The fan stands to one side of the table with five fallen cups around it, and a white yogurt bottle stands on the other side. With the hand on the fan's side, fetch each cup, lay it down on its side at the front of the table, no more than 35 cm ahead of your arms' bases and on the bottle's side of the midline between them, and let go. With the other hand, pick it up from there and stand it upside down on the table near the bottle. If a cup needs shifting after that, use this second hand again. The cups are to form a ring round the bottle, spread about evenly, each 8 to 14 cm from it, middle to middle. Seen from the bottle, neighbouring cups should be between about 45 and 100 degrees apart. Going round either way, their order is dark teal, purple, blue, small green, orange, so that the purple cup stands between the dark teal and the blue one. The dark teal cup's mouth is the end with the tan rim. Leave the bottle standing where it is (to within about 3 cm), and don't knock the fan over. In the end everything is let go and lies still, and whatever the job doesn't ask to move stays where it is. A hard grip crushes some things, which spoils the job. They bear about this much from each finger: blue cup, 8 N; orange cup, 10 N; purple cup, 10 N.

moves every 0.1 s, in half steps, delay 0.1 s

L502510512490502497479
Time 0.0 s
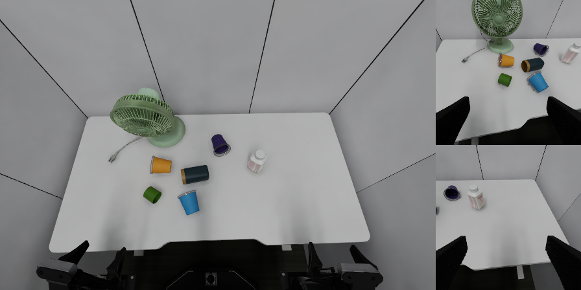C562 R576659258505551586600499495100 L427664260521555581598491480100

L504518525481504493479
L512532544469502489490
L518540557463502488500
L527544561461500490500
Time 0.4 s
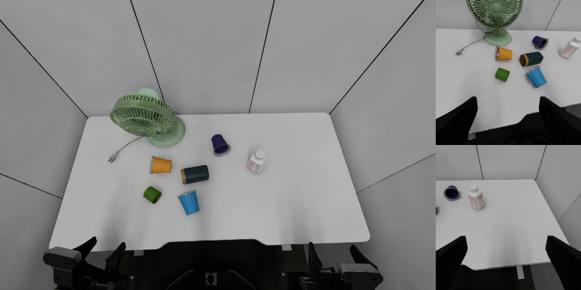C562 R576659258505551586600499495100 L428668264525564573597485480080

L534544560461498490500
L540544559462492494500
L546542555466490497500
L546536555472486500500
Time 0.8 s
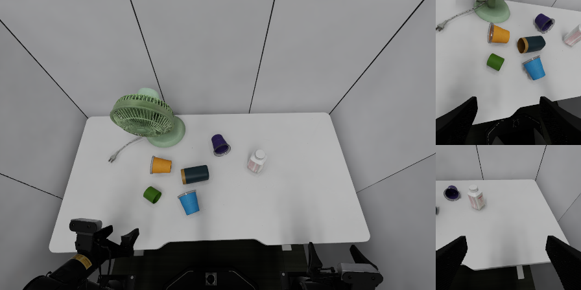C562 R576659258505551586600499495100 L434677271528579555596477485080

L549534554474486500500
L555534549476486500500
L558536547475486502500
L560538545477486505500
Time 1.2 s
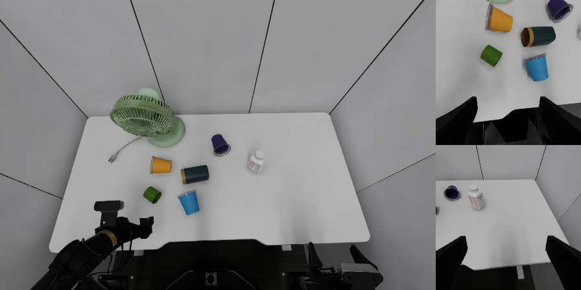C562 R576659258505551586600499495100 L441683278523588542597476496080

L560538543479484505500
L561540541481484507500
L561540539481484507500
L561540537483482508500
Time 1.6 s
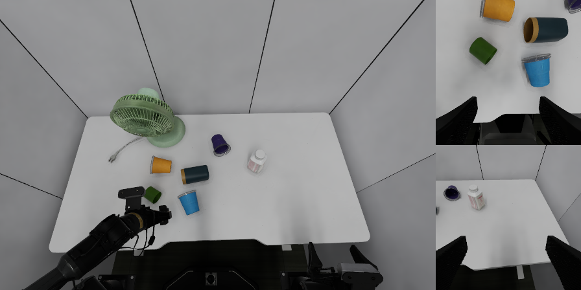C562 R576659258505551586600499495100 L451691284516594531598481508080

L561542535483482508500
L560544531484482510500
L556546529484482512500
L536532517488488510500
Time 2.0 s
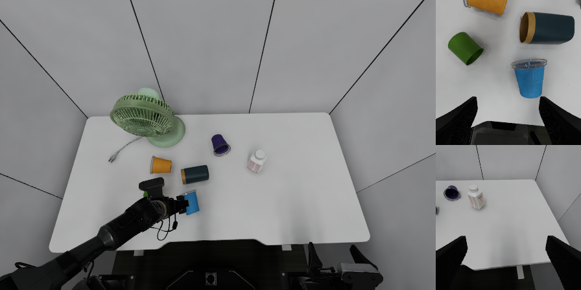C562 R576659258505551586600499495100 L462697290509597523597486519080

L532530515488488510500
L530528513488488510500
L532530513491488509500
L519520507493492507500
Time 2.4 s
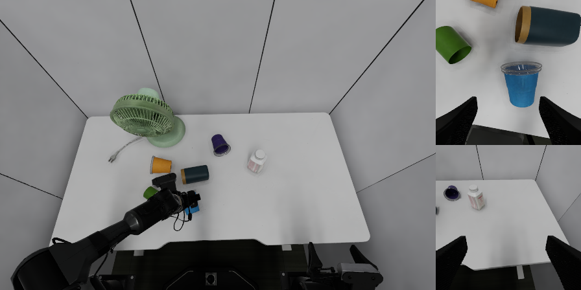C562 R576659258505551586600499495100 L468702293504598518596491526080

L516518504493494507500
L516516504493494507500
L518516505495494505500
L514516502495494505500
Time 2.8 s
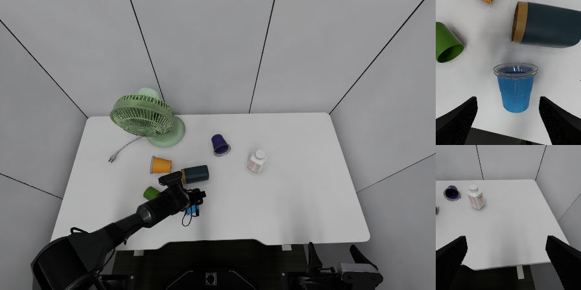C562 R576659258505551586600499495100 L471705295501599515595494529080

L512514500495494505500
L512514500495494505500
L512512502495494505500
L510512501495496505500
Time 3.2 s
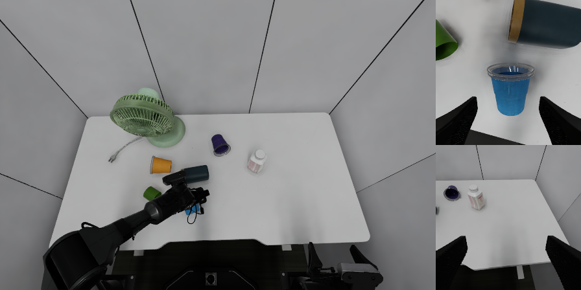C562 R576659258505551586600499495100 L474707296499599514595496532080

L506508499495496503500
L503506496
L501504494
L499504494
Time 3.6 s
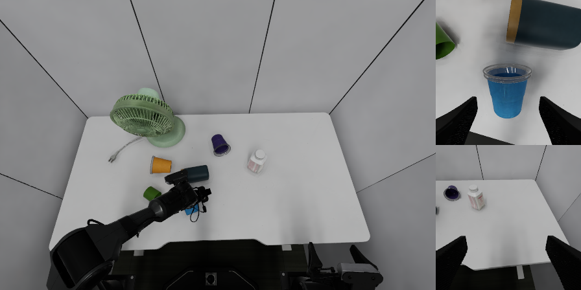C562 R576659258505551586600499495100 L475708296498599513594497533080

L499504494
L499504494
L501502496
hold
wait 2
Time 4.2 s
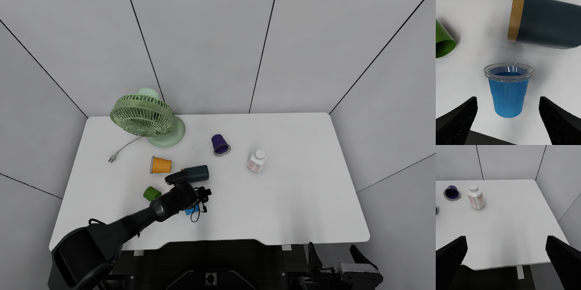C562 R576659258505551586600499495100 L475708296497599512594498534080

hold
L500514498
L503528496
L502546498
L502558500
L499556504502502500495
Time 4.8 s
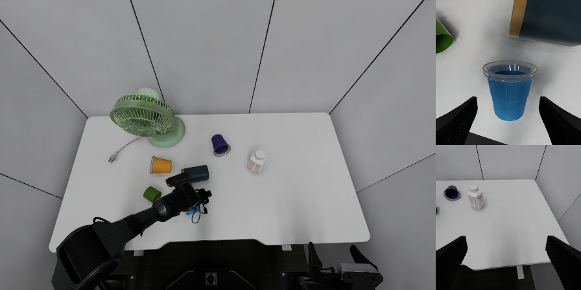C562 R576659258505551586600499495100 L475713295496599510594500535080

L499548506502502500495
L497536506502502498495
L497526506502502498495
L497518508504502499495
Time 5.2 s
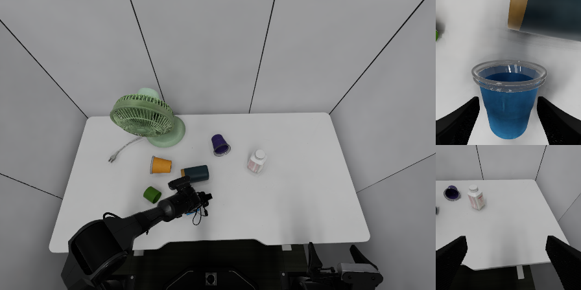C562 R576659258505551586600499495100 L475720294496599510594500535074

L495512507
L495508507502502500495
L495506505502502500495
L495504505502502500495
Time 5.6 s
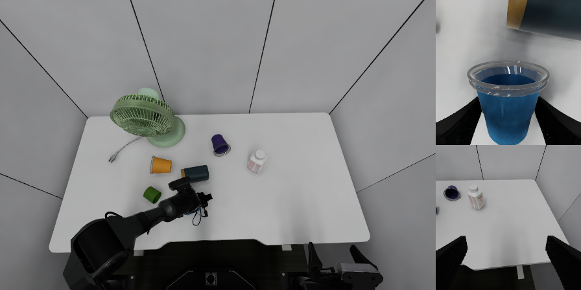C562 R576659258505551586600499495100 L475721295497599511594500535067

L495504505
L495504505502502500495
L495504503502502500495
L498492502500500500495
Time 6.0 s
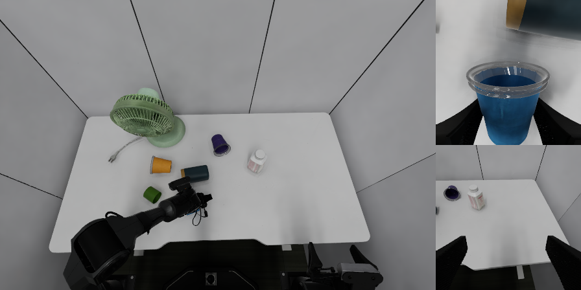C562 R576659258505551586600499495100 L475722295497599511594499534061

L498478502
L498454500
L500430502
L502440502
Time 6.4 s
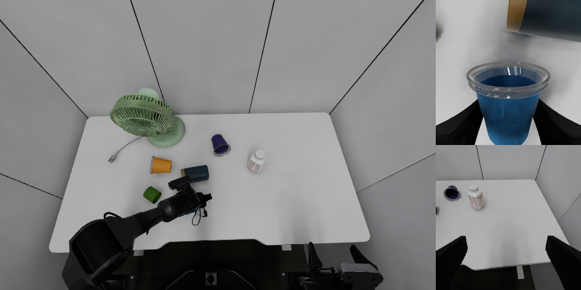C562 R576659258505551586600499495100 L475719295496599512594500533060

L502462500
L502480498
L502486498
L502486498
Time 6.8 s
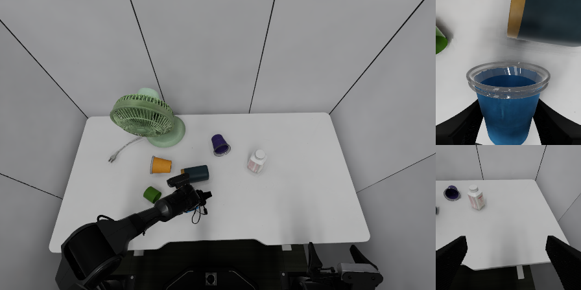C562 R576659258505551586600499495100 L475714296496599512594500534060

L502488500
L502492500
hold
hold
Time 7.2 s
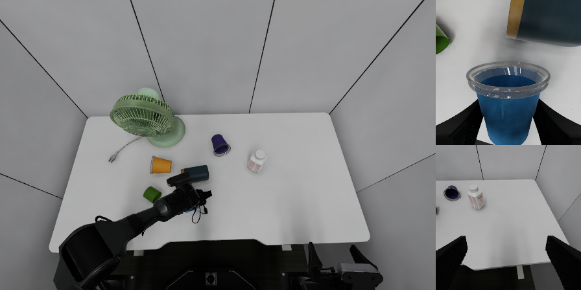C562 R576659258505551586600499495100 L475713296497599512594499534060

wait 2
L516496500500508500500
L532490501500518500500
L554488502500528500500
L569492496498536502500
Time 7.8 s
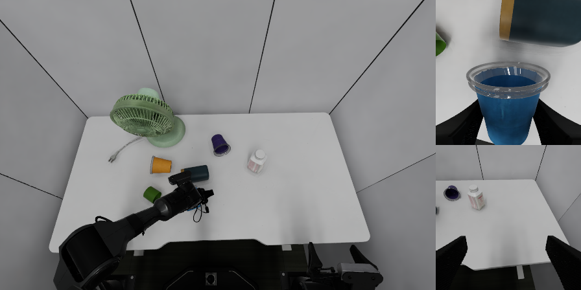C562 R576659258505551586600499495100 L478711297498599513596498529060

L576498493498540502500
L578500493497540504500
L578506493497542504500
L580510494497542504500
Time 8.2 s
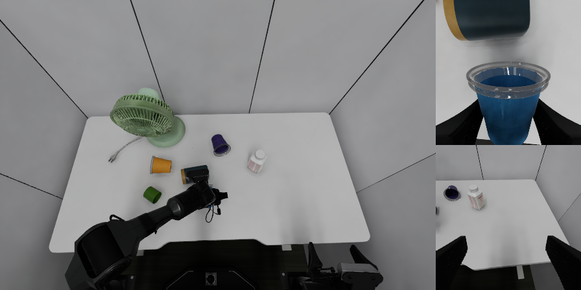C562 R576659258505551586600499495100 L490708298501599513600498509060

L578518493497542504500
L578522493498542502500
L552520492498528502500
L542528492500524502500
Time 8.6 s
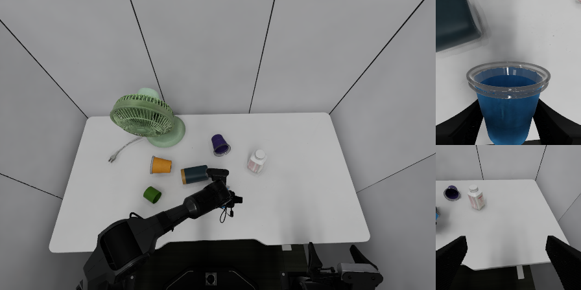C562 R576659258505551586600499495100 L502709298504599512599498486060

L538536491499520504500
L539540494500520502500
L529530494500516502500
L517530494500510502500
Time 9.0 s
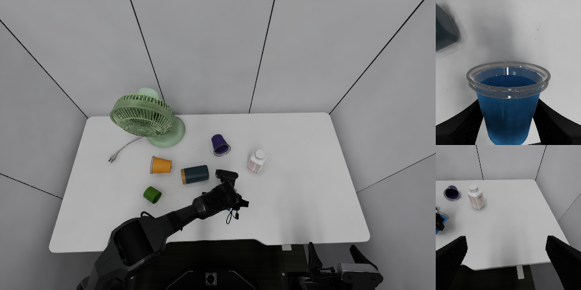C562 R576659258505551586600499495100 L507713298504599511597499476060

L513530496
L511532496
L511532496
L511530496
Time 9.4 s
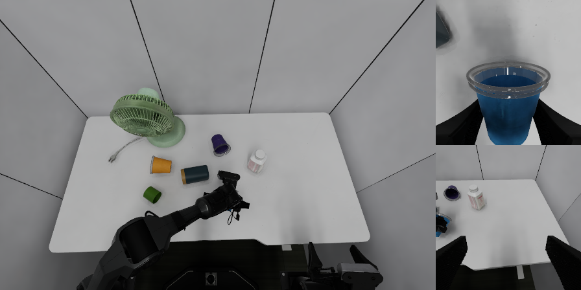C562 R576659258505551586600499495100 L508716298503599510597500474060

L509532495
L507534493
L505532493
L505524493
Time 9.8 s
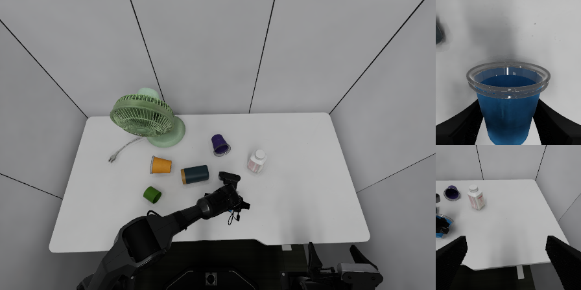C562 R576659258505551586600499495100 L508719298504599510596499474060

L505520495
L505516495
L505516495
L505516495
L505516495
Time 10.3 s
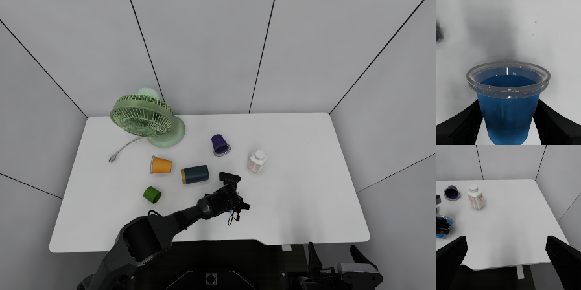C562 R576659258505551586600499495100 L509720298504599510596499473060

L503512494
L501508496
hold
hold
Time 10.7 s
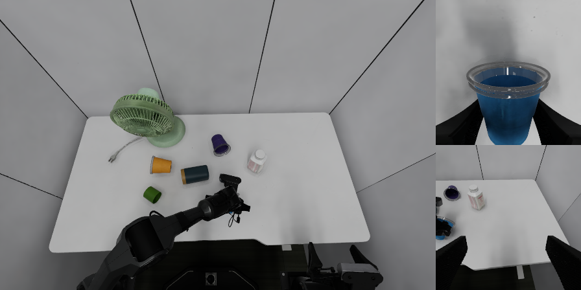C562 R576659258505551586600499495100 L509722297504599510596499473060

hold
hold
hold
L500500500500500500520
L500500500500500500520
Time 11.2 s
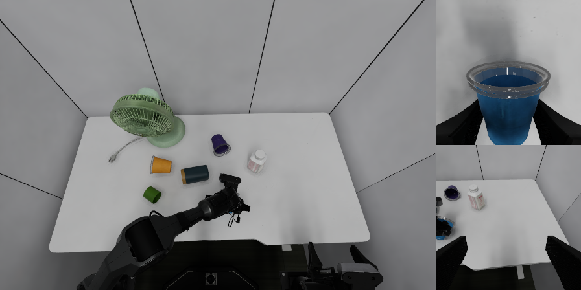C562 R576659258505551586600499495100 L509722297504599510596499473064

L500500500500500500511
hold
hold
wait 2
R495504507497492493480 L500488500500502500511
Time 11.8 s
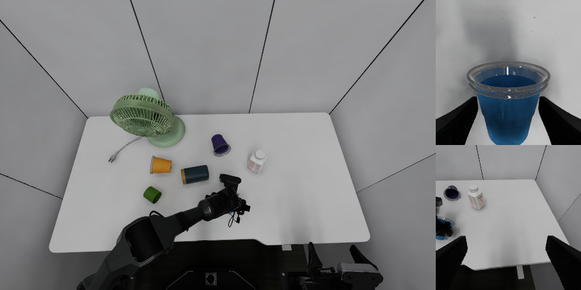C562 R576659258505551586600499495100 L509722297504599510596499473079

R492510513496482487480 L500478500500502500511
R487516522493470479490 L499462496500500500505
R483518530490464472500 L499446494
R483518536491462468500 L497434491500498498500
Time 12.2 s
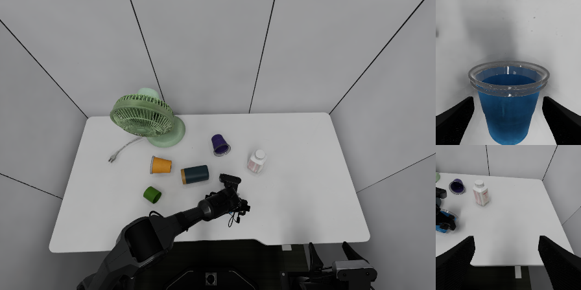C562 R574661260499554584600493506080 L509720297503599511596500473089

R481518536493462467500 L495432491499494496500
R479520535493462465500 L487436492499490496500
R477520535493462465500 L479440493499484496500
R475520535493462465500 L466450495496478497495
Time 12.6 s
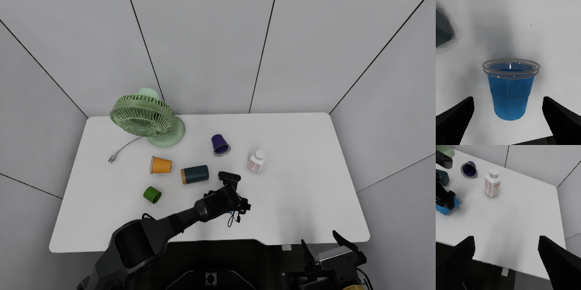C562 R571665265490560580593478528080 L508711296504599512597499475089

R473520534495462465500 L456460495496474497495
R471520532495462463500 L447470500496472499495
R469520532495462463500 L443476504496472499495
R467520531495462463500 L442482508496472499495
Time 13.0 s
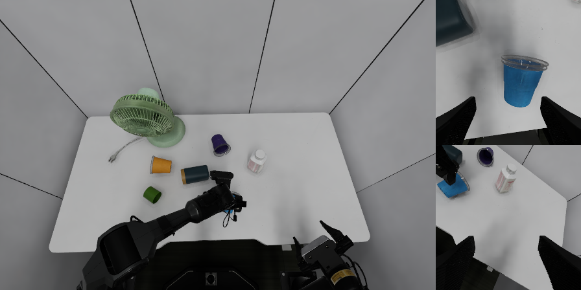C562 R566669269486566574579463549080 L503706295504599512599497487083

R465520531495462463500 L442486508496472501495
R465522529496462461500 L442488508496470499495
R463522529498462461500 L444490508498470500495
R463522529498464461500 L444490510498472500495
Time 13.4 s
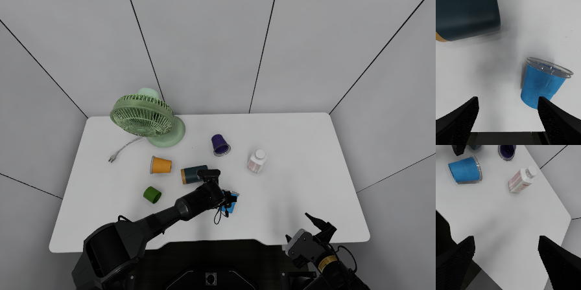C562 R561673274485573567558451566080 L494705296502599510600498501076

R461522529497466463500 L444492510498472500495
R460522526497464463500 L446494512500474500495
R458520526499464464500 L445494514500474498495
R456518526502462462500 L447494514500474498500
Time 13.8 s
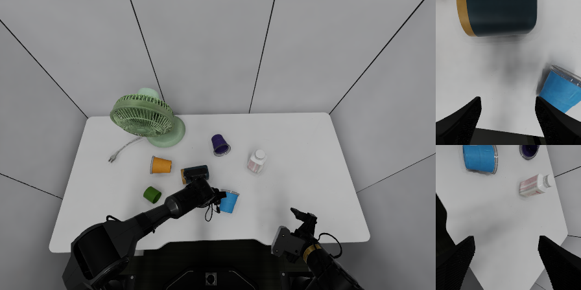C562 R555678277489578561533445577080 L486705296499600509599500516069

R453516527502464462500 L447496516500474498500
R453516527501464464500 L447496514502474498500
R453516527501464464500 L447498514502474500500
R452518525501462464500 L447498514502474500500
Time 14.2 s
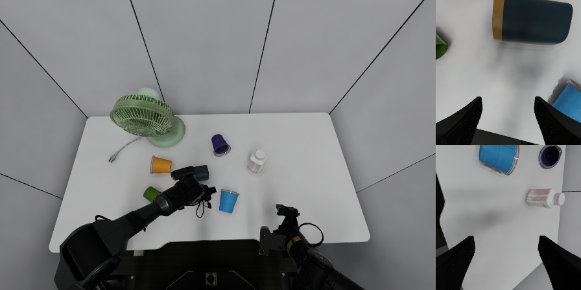C562 R548682281495582558505443582080 L477706297498600508596500530067

R450520525501462464500 L447498514502474500500
R450520523502464462500 L445498514502474498500
R450522523502464462500 L445498514502474498500
R450522523502464462500 L447500514502474498500
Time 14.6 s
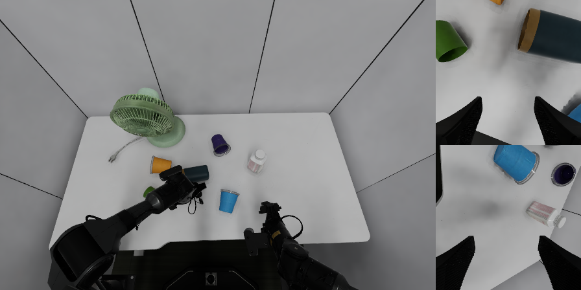C562 R541686284502583556476446581080 L469707299496600508591501543067

R452524523502464462500 L447500514502474498500
R452522523502464462500 L447500514502476500500
R452524523502464460500 L445500514502476500500
R452526521502464460500 L445502514502476500500
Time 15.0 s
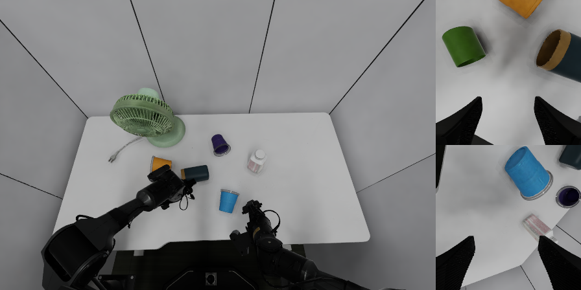C562 R533692287509583556450455574080 L462708300494600507584501554067

R452526521504464460500 L446502512502474498500
R456526522504464460500 L448502512504474499500
R458526522504466458500 L448502512504474501500
R458526522504466458500 L447502514504476501500
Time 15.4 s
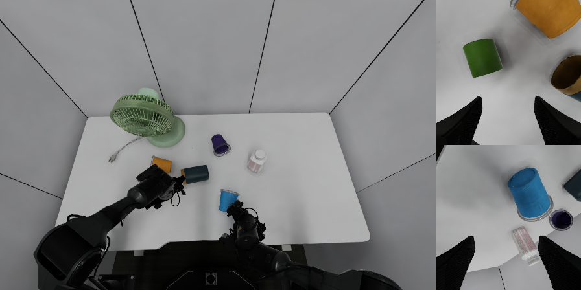C562 R525697290514580558428468562080 L454710302493599507576501565067

R458526522504466458500 L445504514502476500500
R461524520506468460500 L450504513502476498500
R467520517505472464500 L456502512502478498500
R473514516504476470500 L464502511504482501500
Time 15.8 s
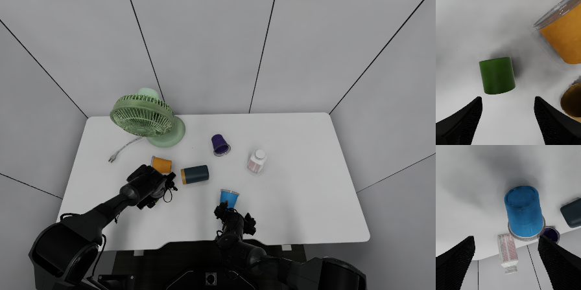C562 R517703292519576562413484547080 L446712304491599507567501574067

R484506512505484481500 L477498507504488501500
R488504510505486482500 L479498505502490500500
R488504510504488484500 L479498505502492498500
R486504510505488482500 L477498507502490498500
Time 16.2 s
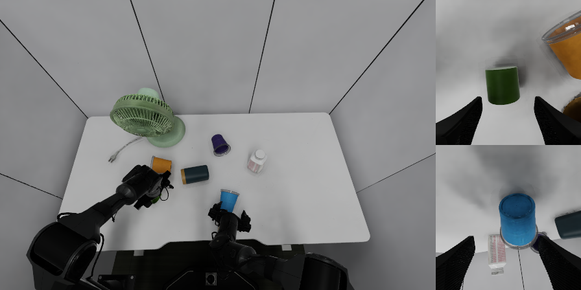C562 R514705294521574564408493538080 L443712304491599507562500578067

R486504510505488482500 L479498505502490500500
R488504510505488482500 L481498505502490500500
R488504510504488484500 L479498505502490500500
R493500507504492486500 L483498504500494500500
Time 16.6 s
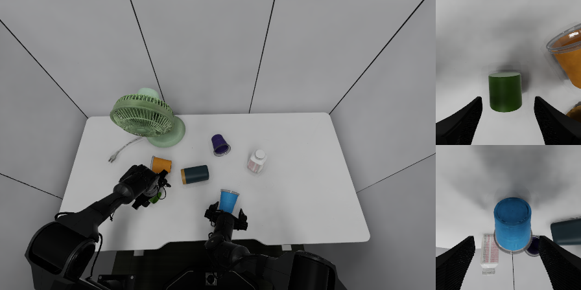C562 R512707294522572566405500532080 L440713305490599507558500581067

R497498506503494490500 L488498502
R499494506503498494500 L492496501
R501494506 L494496501
R501494504 L494496501
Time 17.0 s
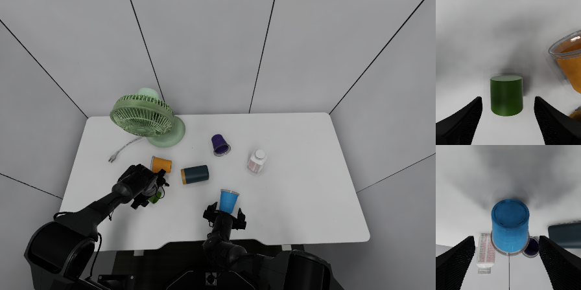C562 R511708295522571566405502530080 L439713305490599507557500582067

R503496505 L494496501
R501496504 L496496501
R500498502
hold
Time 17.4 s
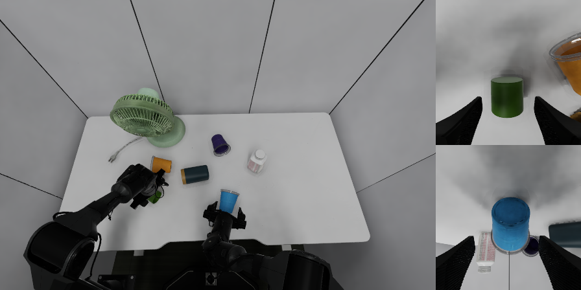C562 R511707295523571567405503530080 L439713306490599507557500582067

hold
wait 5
R500506514500498500500 L500510498500496500500
R500514526 L499520496
R501530535 L499534496500496500500
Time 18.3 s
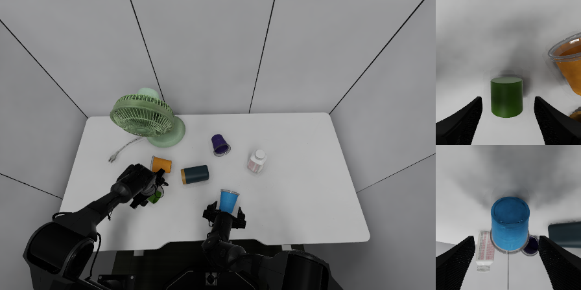C562 R511707296524570568404504529080 L439713306490599508556499583067

R500546538 L497548493
R499548532499498504495 L495550495
R498544524499498506495 L495546495
R500534516499500506495 L494536497500498502495
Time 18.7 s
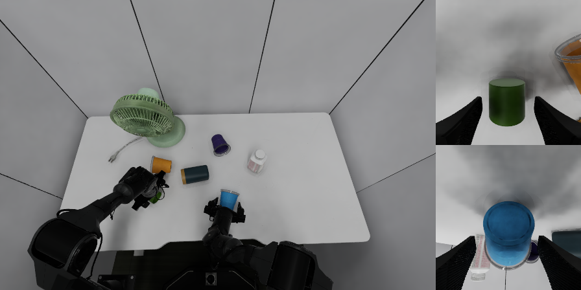C562 R511714301524569568404506527077 L439718306491599508555499583067

R502528510 L495530495500498502495
R503520505497502504495 L495524495498498502495
R504516503497502504495 L495520495
R504512501495502503495 L495516493498500502495
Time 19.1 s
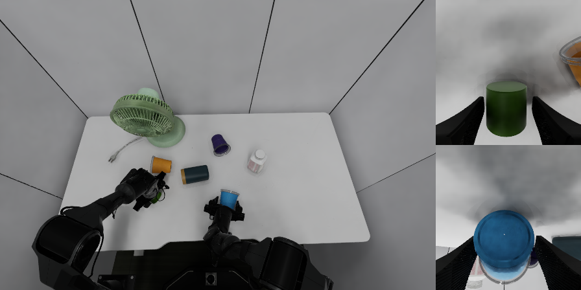C562 R511717303523569569404505527070 L438720306491599508555498584061

R504510501 L497514495498500502495
R504508501495502503495 L497514493498500502495
R504508501 L497514493
R502508500497502504495 L497512495498500502495
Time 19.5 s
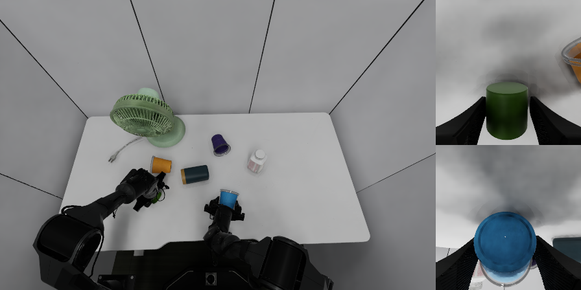C562 R511717303523569569404505527064 L438721306491599508554498584055

R502508500498500502495 L498508498500500500495
R502494498498500502495 L498492498500500500495
R502480498498500500495 L498478498500500500495
R502456498 L500452498500500500495
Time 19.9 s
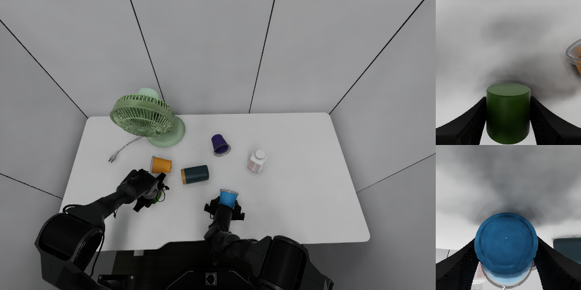C562 R511718303522570568404504527061 L438722305490599507555499584051

R502434498500500500509 L500430500500500500495
R502444500 L500442500500500500509
R504464503 L502464500
R503480505 L504482499
